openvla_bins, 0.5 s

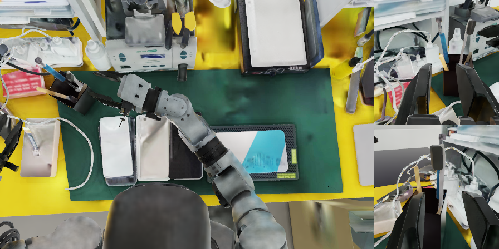R -184 -82 719, -96 -29 -1, 29 -95 14, 35. L -327 -4 663, 38 -87 31, 91 42 5, 25. Camera 854, 3 -12 -99

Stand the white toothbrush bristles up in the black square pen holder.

142 132 126 128 128 129 112 128 128 128 128 128 128 80
